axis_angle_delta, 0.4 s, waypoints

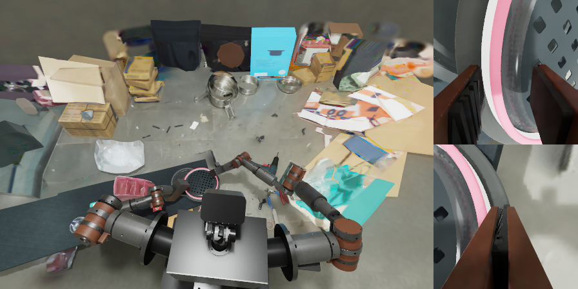R 521 56 195, 24 41 -88, 59 -78 -20, 0. L 364 228 203, 37 -44 -82, 54 -62 57, 28. Camera -193 10 1540, 57 4 -82, 9 -100 2

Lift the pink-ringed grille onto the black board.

right position: -0.2 0.3 -0.4; rotation: 0.54 0.70 -0.47 0.3
left position: 0.0 0.1 -0.3; rotation: -0.04 -0.33 -0.94 0.3; gripper: 2.7
